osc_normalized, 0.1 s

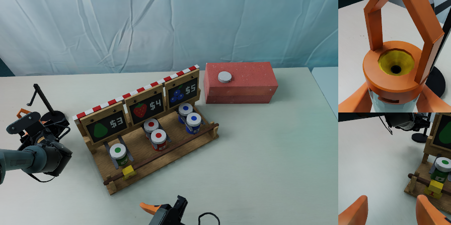R 127 15 173, 52 77 -38, 83 -55 3, 53. L 425 340 93, 69 56 -45, 64 -76 3, 46. Camera -13 -46 746, 59 -3 -80, -5 -100 0

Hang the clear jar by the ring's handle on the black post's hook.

[0.000, 0.000, 0.000, 0.000, 0.000, 0.000, -0.08, 0.000, 0.000, 0.000, 0.000, 0.000, 0.000, 0.99]
